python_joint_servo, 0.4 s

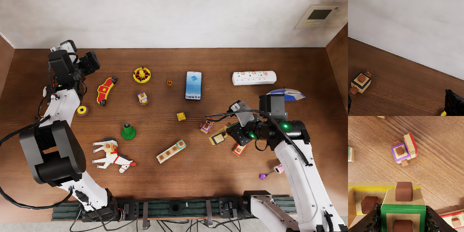R joints 0 66 56 -58 -19 -29, 256 -194 166, 35 33 -88, 55 -83 -9, 31. L joints 14 109 76 7 11 -15, 550 359 192, 90 4 -44, 19 -93 31, 85. Camera 14 29 860, 39 -2 -92, -2 -100 1
right.servo_j([-0.008, 1.158, 0.977, -1.018, -0.338, -0.507])
right.gripper.move(0.031)
left.servo_j([0.244, 1.905, 1.330, 0.120, 0.185, -0.254])
left.gripper.move(0.085)

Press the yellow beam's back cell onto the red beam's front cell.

right.servo_j([-0.075, 1.136, 0.894, -1.053, -0.188, -0.798])
right.gripper.move(0.000)
left.servo_j([0.242, 1.983, 1.387, 0.007, 0.053, -0.090])
